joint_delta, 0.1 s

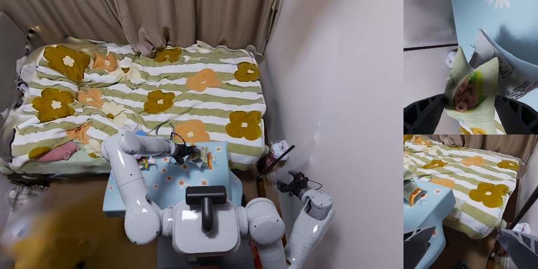R joints -131 -75 151 -121 10 29 72, 250 -413 241, 75 31 -58, 37 -93 -2, 79. L joints -17 -68 72 -92 17 -8 26, 432 28 145, 19 -71 -68, 10 70 -71, 52. Camera -113 29 1383, 47 -3 -88, -3 -100 2

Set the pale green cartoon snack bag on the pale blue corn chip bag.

L504499499506503497504497
